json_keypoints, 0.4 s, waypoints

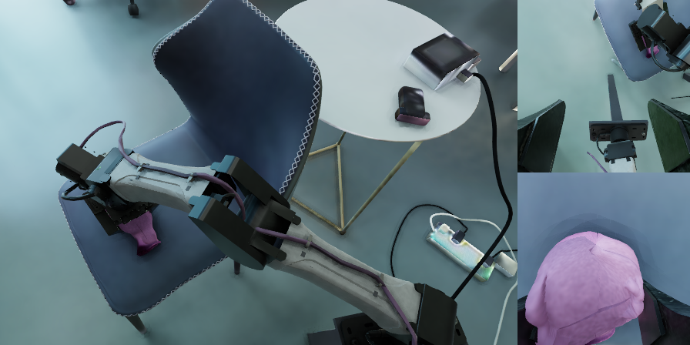R 329 179 469, 24 20 -95, 50 -87 -6, 67. L 280 332 899, 45 -1 -89, 0 -100 1, 87. Camera 31 -6 1162, 47 -16 -87, -19 -98 8
{"right": {"points": [299.9, 154.6, 582.5, 307.6, 216.3, 471.0, 350.8, 141.1, 466.2]}, "left": {"points": [226.1, 333.2, 1005.8, 280.3, 278.8, 899.1, 280.5, 385.8, 898.4]}}

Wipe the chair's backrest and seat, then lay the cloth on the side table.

{"right": {"points": [297.0, 152.0, 695.7, 308.2, 214.5, 586.0, 348.6, 143.5, 580.2]}, "left": {"points": [226.0, 333.1, 1005.8, 280.2, 278.7, 899.2, 280.5, 385.7, 898.4]}}
